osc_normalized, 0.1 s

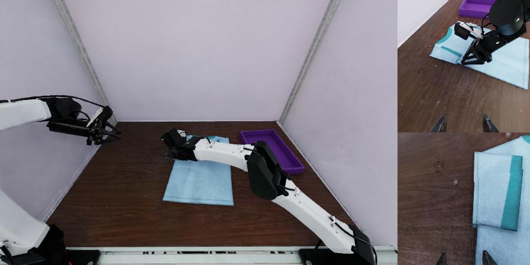R 423 120 44, 67 30 -67, 8 -94 -34, 35. L 360 325 207, 26 -83 -50, -95 -31 1, 36. Camera -79 3 575, 78 0 -63, 0 -100 0

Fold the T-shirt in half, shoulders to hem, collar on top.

[-0.002, -0.001, -0.005, 0.004, -0.004, 0.000, 0.24, 0.000, 0.000, 0.000, 0.000, 0.000, 0.000, 0.24]
